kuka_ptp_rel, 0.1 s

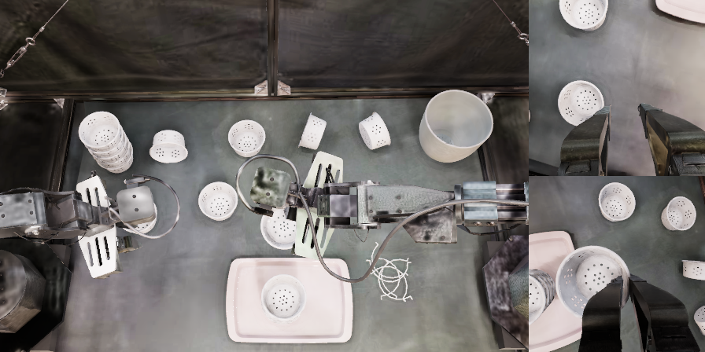R joints -6 3 15 -21 46 17, 113 -23 175, 31 39 -87, 94 -25 22, 2. L joints 18 -31 57 3 41 0, 84 237 119, 13 -37 -92, -96 -26 -4, 28. Camera -172 11 955, 40 1 -92, 0 -100 -1

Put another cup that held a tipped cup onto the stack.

R: PTP_REL {A1 0.90, A2 -0.21, A3 0.28, A4 -0.48, A5 0.22, A6 0.51}
R: GRIP(0.0)
L: PTP_REL {A1 2.49, A2 0.03, A3 0.83, A4 -1.47, A5 -1.08, A6 3.56}
L: GRIP(28.0)
